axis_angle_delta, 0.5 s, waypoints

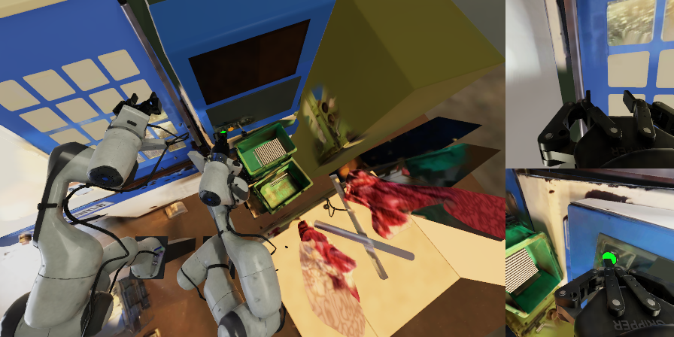R 525 -293 473, 87 -2 -49, 48 29 83, 0. L 575 -46 670, 93 8 -35, -8 100 -1, 60. Camera 157 -420 1206, 28 0 -96, 0 -100 0

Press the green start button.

right position: 0.8 0.0 0.0; rotation: -0.68 0.66 -0.33 0.5; gripper: 0.0
left position: -0.2 0.2 0.2; rotation: 0.25 -0.50 0.83 0.8; gripper: 6.0
